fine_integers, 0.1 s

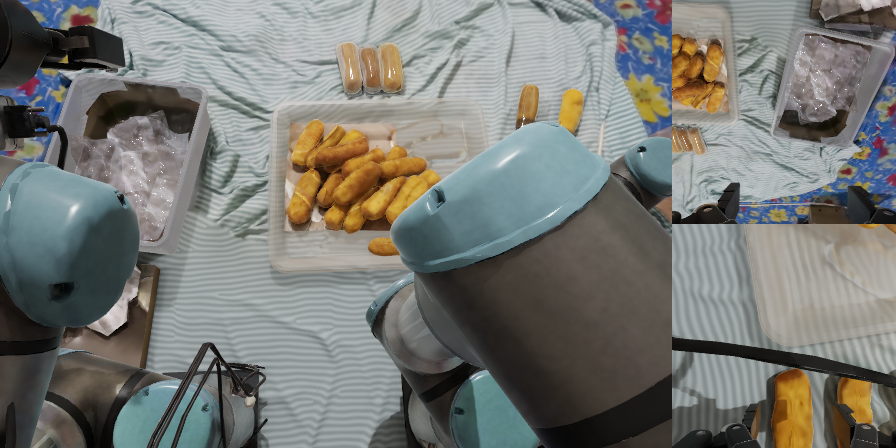R 286 -404 87, 0 1 -100, 99 -15 0, 63. L 373 273 490, 50 2 -86, -3 100 0, 88. Camera 35 12 908, 34 -3 -94, -3 -100 2
28587,-40406,8730,-23712,-20468,-60,6342,37327,27263,48980,-399,26128,149,8758

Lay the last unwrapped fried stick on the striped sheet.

28591,-40286,15225,-23719,-20472,-59,8760,37328,27263,48983,-398,26127,149,8760
